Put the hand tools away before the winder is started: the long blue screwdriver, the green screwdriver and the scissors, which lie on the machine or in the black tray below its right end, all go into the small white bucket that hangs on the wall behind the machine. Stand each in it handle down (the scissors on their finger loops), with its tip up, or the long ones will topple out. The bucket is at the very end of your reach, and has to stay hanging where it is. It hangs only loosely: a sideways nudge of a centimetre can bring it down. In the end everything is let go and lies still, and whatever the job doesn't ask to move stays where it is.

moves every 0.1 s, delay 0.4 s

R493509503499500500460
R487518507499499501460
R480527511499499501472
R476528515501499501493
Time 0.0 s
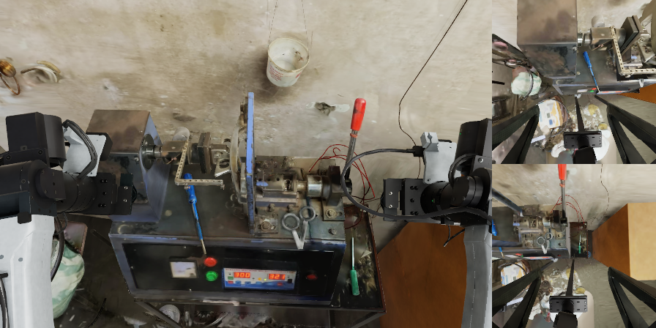C558 R572639317499589545600503496098 L433637325508586550600497491098

R480519516504500501500
R480518516505501501500
R479520515505502501500
R476524514504501502500
R475525513504501502500
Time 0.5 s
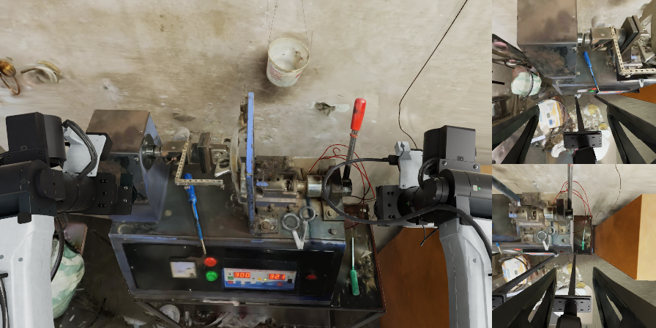C558 R565650319496593538600505499053 L433637325508586550600497491098

R475525513505502503500
R475524512504502502500
R475525511504502503500
R475525512504502503500
R476528512504502503500
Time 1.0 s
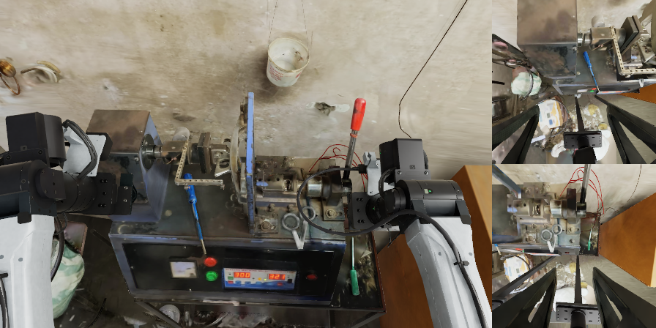C558 R556663322493593535600507501053 L433637325508586550600497491098

R475529510503501502500
R474531509502501502500
R473531508502501502500
R472532506502502503500
R472532505502502503500
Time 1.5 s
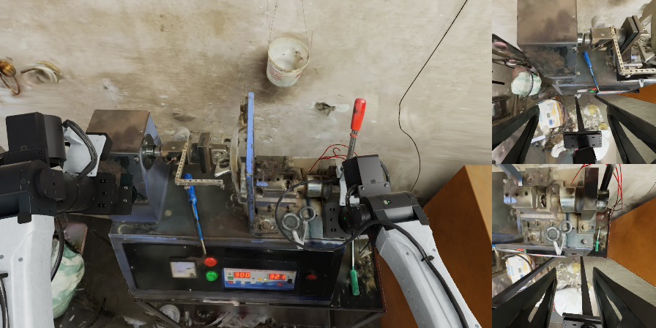C558 R546676322491594534600509502053 L433637325508586550600497491098

R475527506503502503500
R481525508503502503500
R487522509503502502500
R490520509503502502500
R491517508
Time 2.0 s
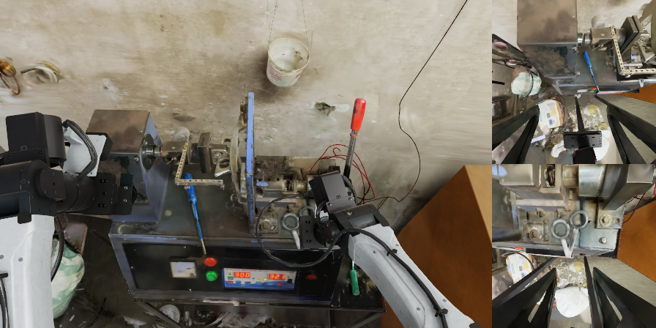C558 R536690321488595530599511504053 L433637325508586550600497491098

R493510507
R495508506501501500500
R497507504
R498509502
R498509501500500499500
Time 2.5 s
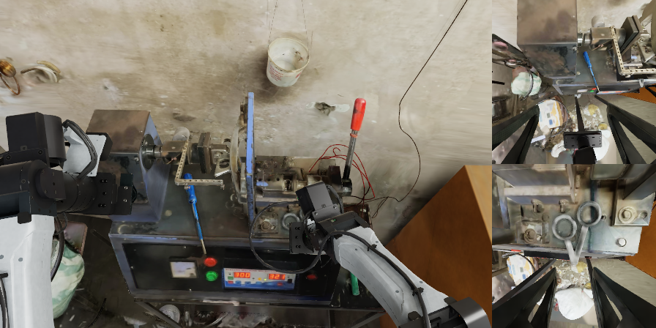C558 R532699322487594530599513503053 L433637325508586550600497491098

R498510500
R498511500499500499500
R499509500
R499506501
R498503501
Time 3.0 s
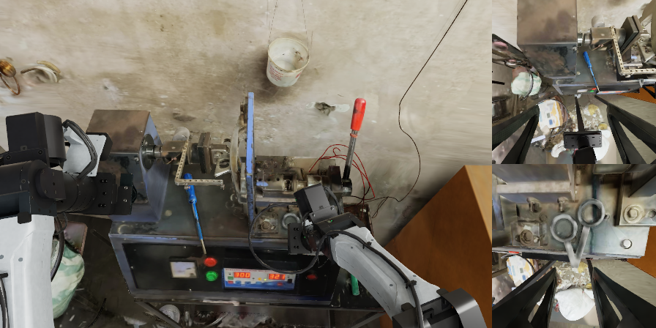C558 R531702322487595530599513502053 L433637325508586550600497491098

R498502501
R499502501
R499502501
R499502500
R499502500
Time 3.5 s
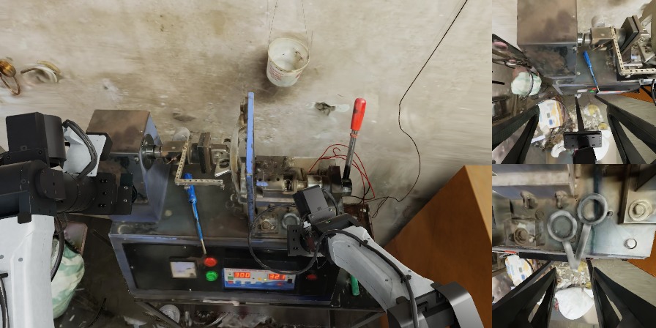C558 R531704322488595529599512502053 L433637325508586550600497491098

hold
hold
hold
hold
R499509502
R498517503
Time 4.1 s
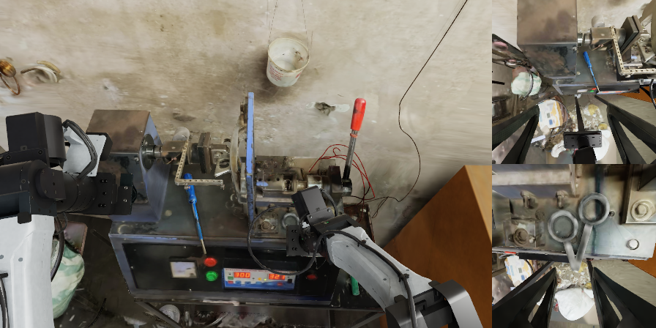C558 R531705322488595529599512502053 L433637325508586550600497491098

R498522504
R497520505
R497509507
R497502507
R497498506
R498498503
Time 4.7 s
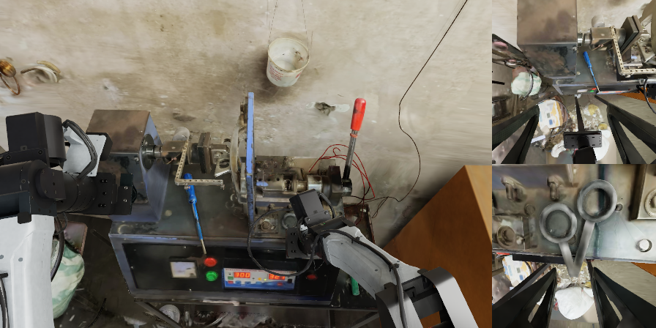C558 R531711322489596527599511502053 L433637325508586550600497491098

R499499502500500500460
R499499501500500500460
R499499501500500500466
R499499501500500500468
R500499501500500500468
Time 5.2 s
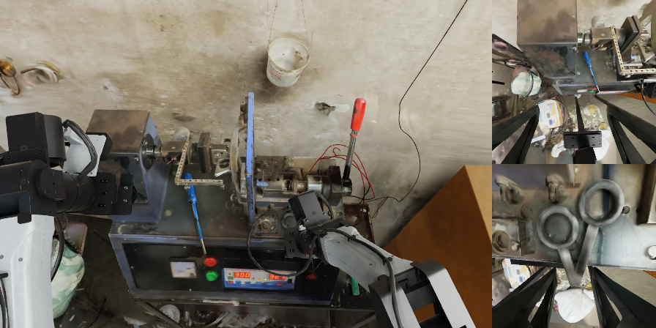C558 R530712323488595529599512502044 L433637325508586550600497491098

R500499501500500500468
R498498500500504500490
R497496499500508500490
R495494498500513500490
R494492498500517501490
R494494498500522501490
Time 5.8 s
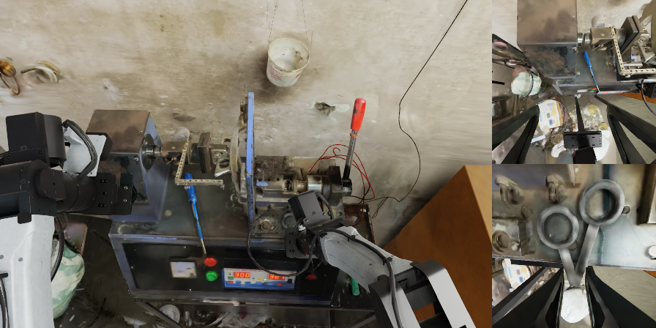C558 R530712323488595529599512501032 L433637325508586550600497491098

R494495500501526501490
R497495502501521500490
R497496504501521500490
R498497503501522500490
R498497503502518500490
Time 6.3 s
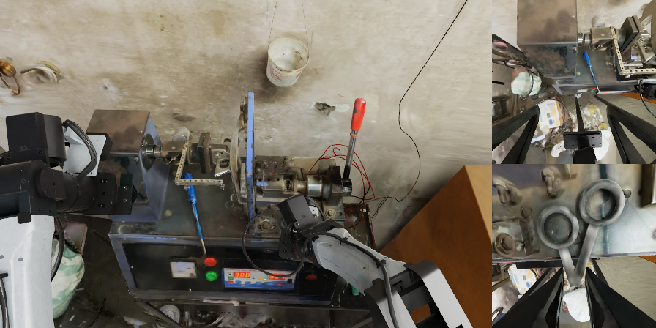C558 R527712321493595529598512486032 L433637325508586550600497491098

R499497501501518500490
R499498501501518499490
R499498501501517499490
R500498500501515499490
R502498500500511499490
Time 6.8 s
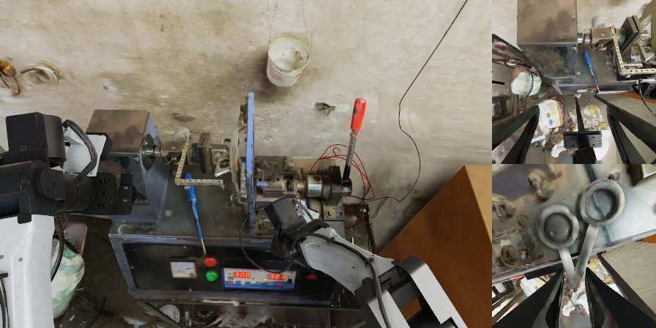C558 R524712320499595530593512464032 L433637325508586550600497491098

R504498500500507499490
R504498501500505499490
R504498500500503499490
R504498500
R503498500
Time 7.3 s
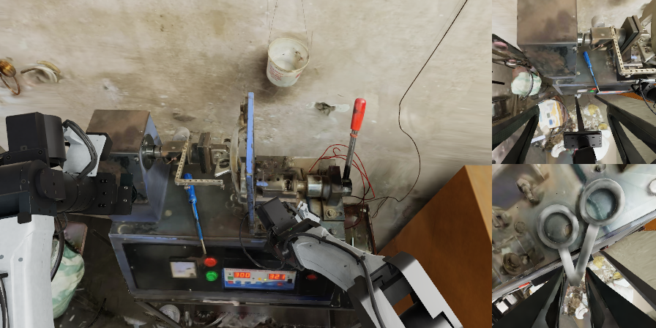C558 R522712320504595530586513450032 L433637325508586550600497491098

R502498501
R501498502
R501498503
R500498503
R500498503
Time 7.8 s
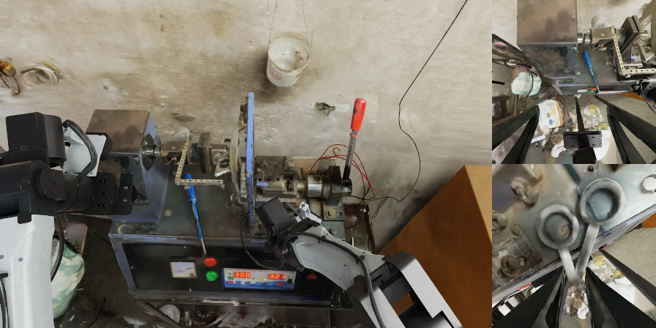C558 R522712319505595530584512447032 L433637325508586550600497491098

R500498502
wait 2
R499499501501499500521
R499499501501500500521
R499499501501500500519
hold
R499495497
R499490495
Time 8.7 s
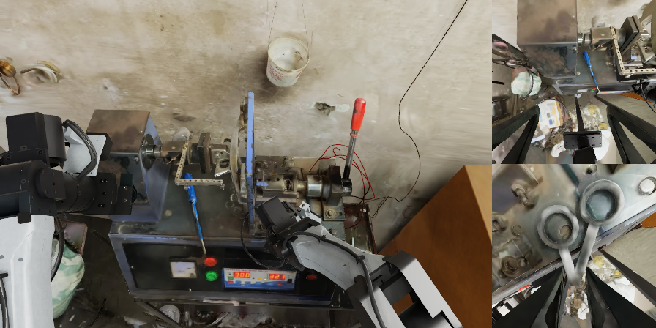C558 R523712320506595530584511447042 L433637325508586550600497491098

R500484488499493499500
R501480481499486496500
R502483473498480494500
R503489468496476492500
R506499471495481491500
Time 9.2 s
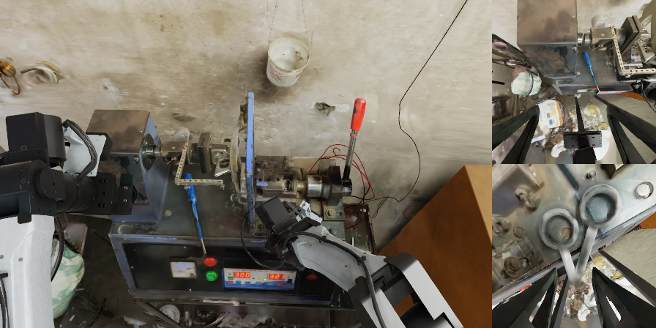C558 R523711320506595531584512447052 L433637325508586550600497491098

R508505477494465485500
R507507484494448479500
R506507487494433475500
R505505489494424473500
R504505490493420472500
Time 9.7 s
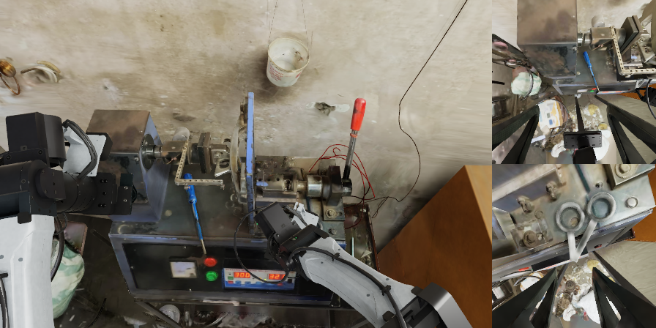C558 R522703315503594534594509466052 L433637325508586550600497491098

R504505489493418472500
R503505490493417472500
R503505490493417472500
R503505490493417472500
R502505490493417472500
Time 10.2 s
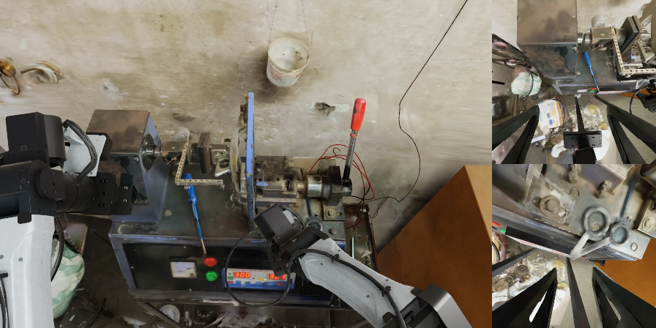C558 R524703316504595532589482541052 L433637325508586550600497491098

R502505490492416472500
R502506489492416472500
R500507495493431478500
R499508499493447483500
R499508500494465489500
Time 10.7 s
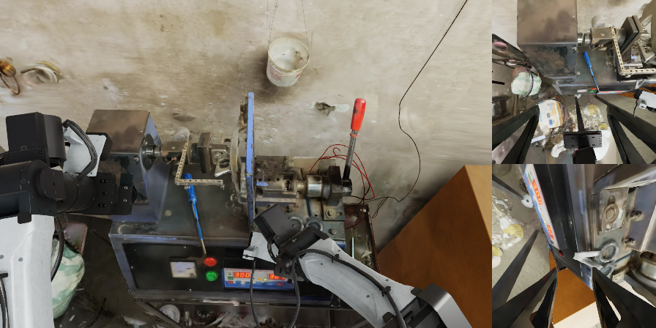C558 R522702318505595531509469595052 L433637325508586550600497491098

R497509502495473492500
R497508504495479494500
R497508505495481495500
R497507503495484496500
R497508502495481495500
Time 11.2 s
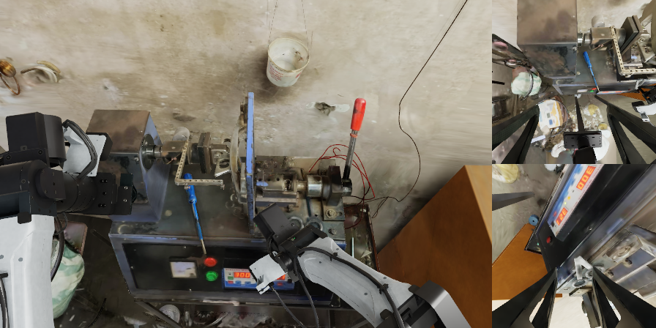C558 R520703319507595530440480577052 L433637325508586550600497491098

R497509502495478494500
R497509500495481495500
R498508498495487497500
R498507495495492499500
R498507495495495500500
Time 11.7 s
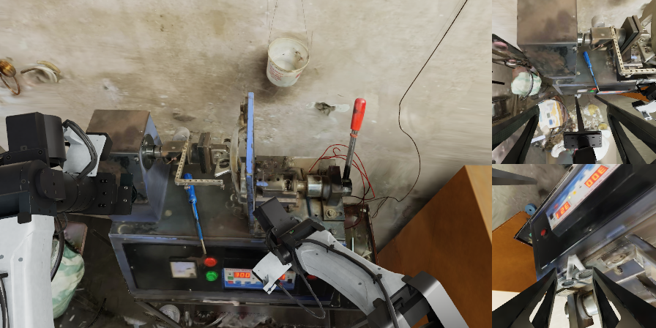C558 R519703322507595531424485564052 L433637325508586550600497491098

R498507494495497500500
R498507494495497501500
R499506494496498501500
R499504495497499501500
R500504495
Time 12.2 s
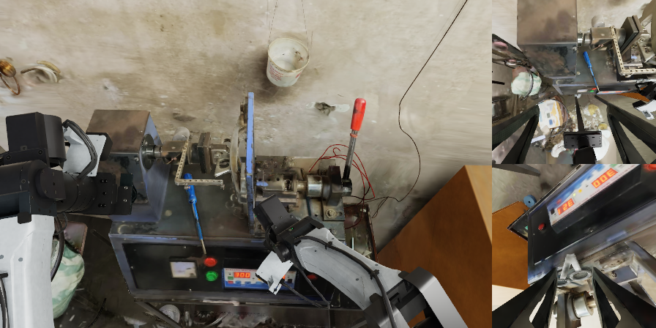C558 R519703324507595531417489554052 L433637325508586550600497491098

R501503496
R501502496
R502502497
R502502497
R502502498
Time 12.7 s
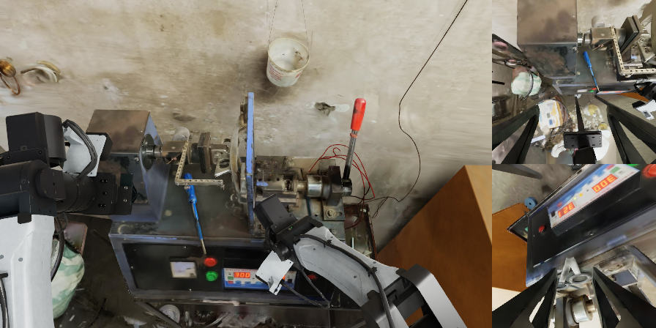C558 R518705323506596529416489553052 L433637325508586550600497491098

R502502498
R502502498
R501502498
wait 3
R501505501
R502508501
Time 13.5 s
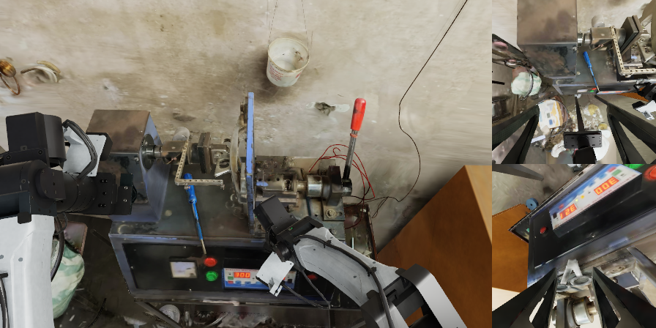C558 R518705322506596528416490553052 L433637325508586550600497491098

R502510502
R500509504
R499507506
R499507506
R499507506
R498505506
R498502506
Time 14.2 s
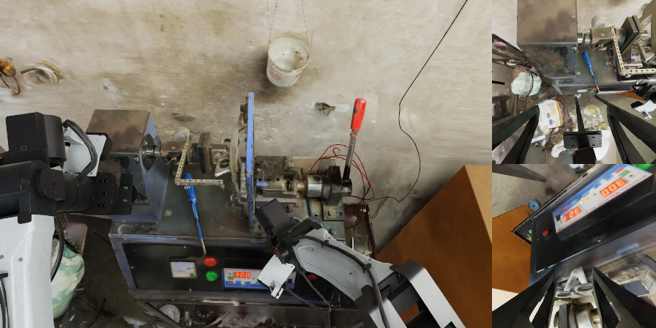C558 R520709321507596526416492553052 L433637325508586550600497491098

R498499505
R498499504
R498499503
R498498504501499500460
R499499503501499500460
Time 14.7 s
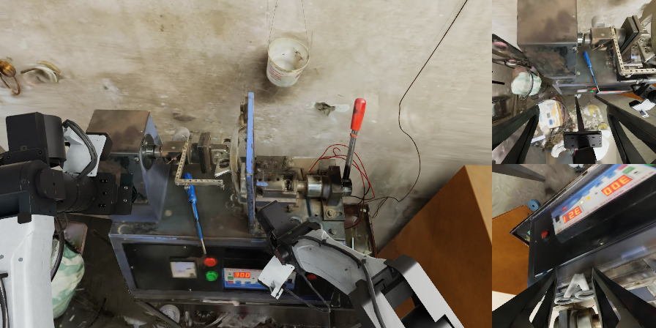C558 R520711322507596526416492554052 L433637325508586550600497491098

R499499503501499500466
R499499502501500500475
R499499502501500500475
R499499502501500500475
R499499502
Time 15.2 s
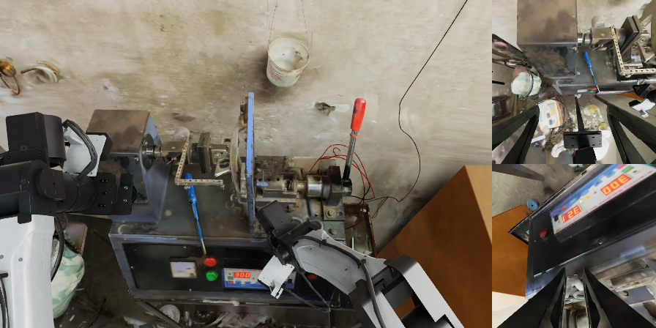C558 R520711322507596527416491553026 L433637325508586550600497491098

R499499502
R499499501
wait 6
R500491498499501500490
R501483495
R503469492499505502490
R504457490500509505490
R503449498503514511490
R501449505505517515490
R501456513506518517490
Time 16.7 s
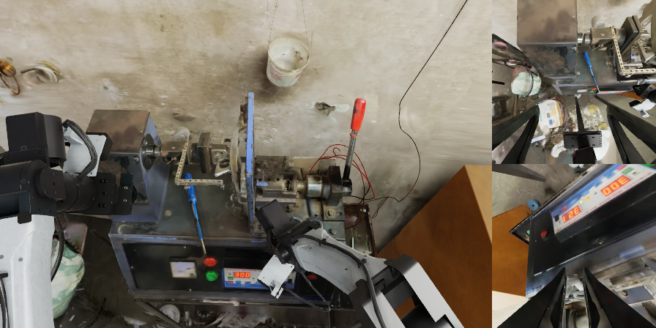C558 R520710322507596526416492553026 L433637325508586550600497491098

R500460518507517519490
R497462523508516520490
R496460527510515522490
R494458530511515523490
R494455533512515523490
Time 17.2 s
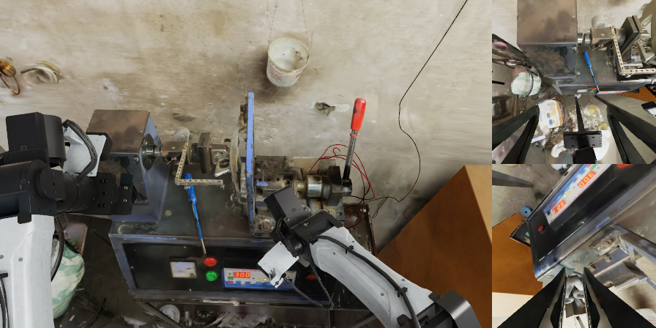C558 R521694324499595532426478564026 L433637325508586550600497491098

R494454534513515524490
R495452535513515524490
R496452535513515525490
R495450536513514525490
R494448538514514526490
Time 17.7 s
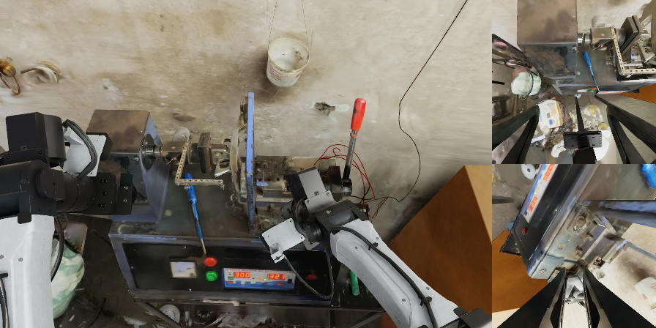C558 R523683333486590541447458574026 L433637325508586550600497491098

R493447539514514526490
R492447540514514526490
R491448542514513526490
R491451543513513526490
R491452543513513526490
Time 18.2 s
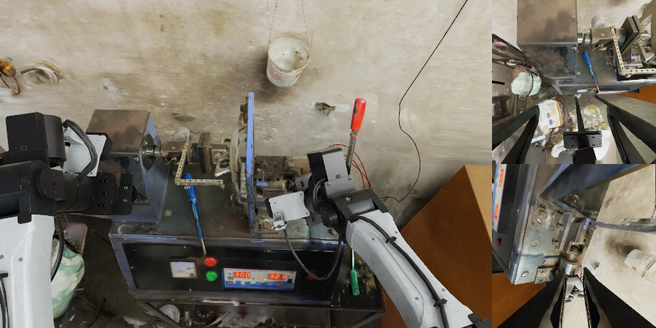C558 R525672345474581553473441576026 L433637325508586550600497491098

R491450542513513526490
R491446542514513527490
R492444542514513527490
R493443542515513527490
R493442541514512528490
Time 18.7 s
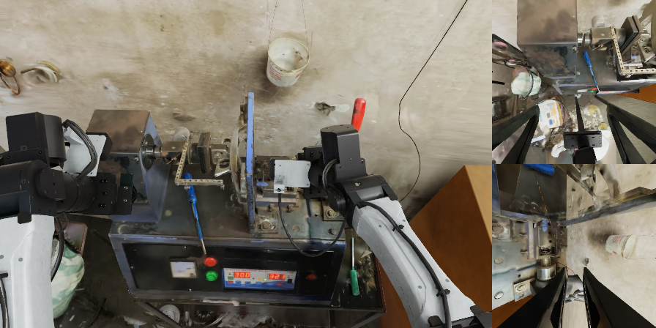C558 R526660357467567567502430571026 L433637325508586550600497491098

R494442541515512528490
R495440541515511528490
R495439540515511528490
R497438539516511528490
R499438538516512529490
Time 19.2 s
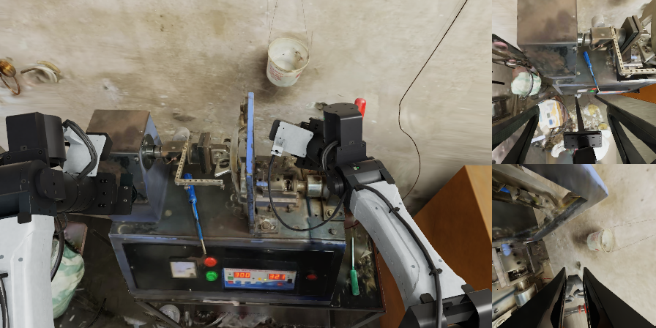C558 R525649370464551578531428562026 L433637325508586550600497491098

R502439536517512528490
R503440534517513528490
R505441530517513528490
R506441526517512528490
R507440525518512529490
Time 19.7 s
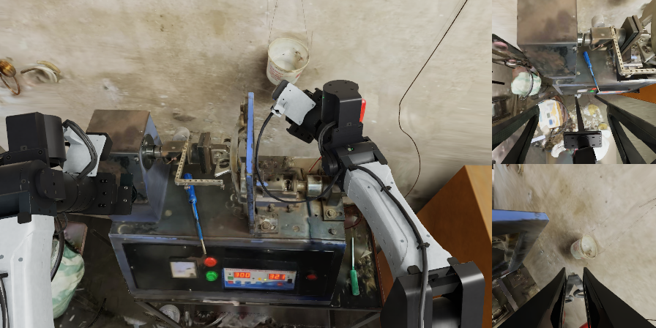C558 R523637384463533587558435550026 L433637325508586550600497491098

R507439524518512529490
R504442528517510527490
R501445531515508525490
R497452533513506520490
R495460533511504516490
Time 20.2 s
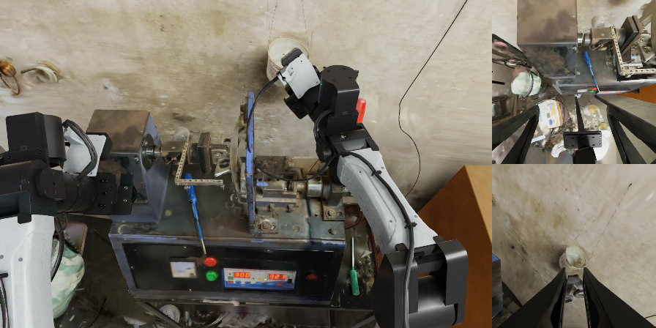C558 R525628394470515594580450534026 L433637325508586550600497491098

R494469530510503512490
R493478529507502509490
R493485526505501507490
R492488525504501506490
R492491523504500505490
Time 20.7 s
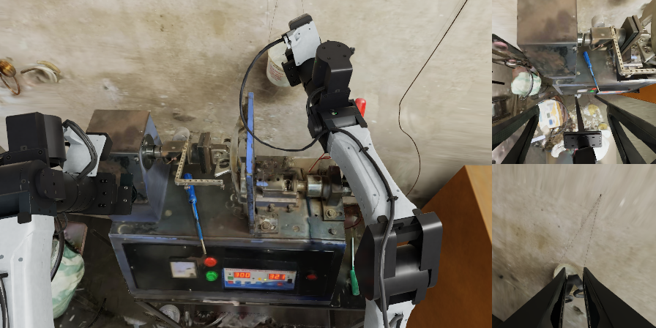C558 R526618408477500597591464521026 L433637325508586550600497491098

R492492521504500504490
R492496519504500504490
R493498517504500504490
R494495510504500504490
R494495508504500504490
